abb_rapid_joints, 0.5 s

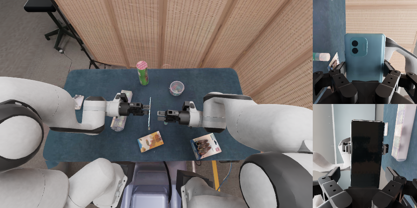R joints 2 9 1 -152 89 91 -116, 345 22 219, -7 100 -1, 0 -1 -100, 85. L joints 48 11 -34 -153 -80 95 25, 374 81 210, 12 -99 -3, 3 -3 100, 71. Camera 149 0 854, 38 6 -92, 15 -99 -1
T_ROB_R: MoveAbsJ [2.4,9.4,0.6,-151.9,89.0,90.6,-116.2], vmax, fine, tool0;
T_ROB_R: g_MoveTo 84.9;
T_ROB_L: MoveAbsJ [48.0,11.3,-34.3,-153.2,-80.1,95.3,25.4], vmax, fine, tool0;
T_ROB_L: g_MoveTo 71.4;

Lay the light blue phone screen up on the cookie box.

T_ROB_R: MoveAbsJ [1.6,10.1,0.9,-151.6,88.6,89.9,-116.7], vmax, fine, tool0;
T_ROB_R: g_MoveTo 85.0;
T_ROB_L: MoveAbsJ [47.7,9.6,-36.1,-155.6,-84.1,94.0,27.7], vmax, fine, tool0;
T_ROB_L: g_MoveTo 31.2;
